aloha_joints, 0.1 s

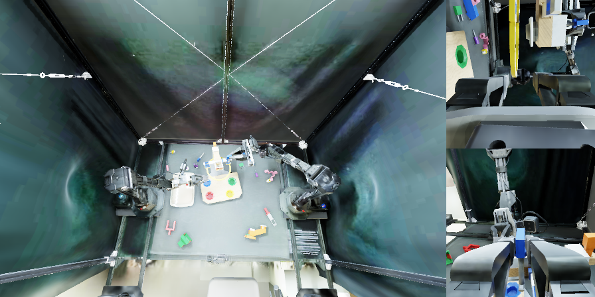R joints -49 -1 28 -77 -63 65, 193 -40 308, -20 98 -4, 98 20 -6, 8. L joints 19 -3 68 6 -64 -90, 103 92 182, 23 -97 -2, -4 -3 100, 29. Camera -218 19 1240, 44 -2 -90, 1 -100 2
[0.336, -0.055, 1.181, 0.109, -1.112, -1.563, 0.47, -0.855, -0.026, 0.486, -1.348, -1.091, 1.131, 0.13]

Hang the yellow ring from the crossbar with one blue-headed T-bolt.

[0.329, -0.042, 1.198, 0.108, -1.149, -1.549, 0.47, -0.897, 0.008, 0.445, -1.332, -1.158, 1.094, 0.00]
